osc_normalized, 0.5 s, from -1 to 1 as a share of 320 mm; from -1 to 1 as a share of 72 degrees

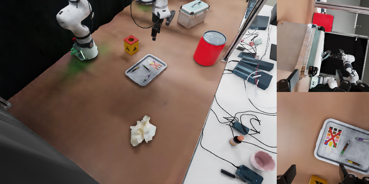R 479 -292 223, 0 0 -100, 15 -99 0, 87. L 544 581 166, 13 -99 -5, 15 -3 99, 75. Camera 841 -1129 868, -29 48 -83, 86 52 0

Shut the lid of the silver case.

[0.000, 0.000, 0.000, 0.000, 0.000, 0.000, -1.00, -0.001, 0.004, -0.001, 0.002, 0.003, -0.001, -0.82]
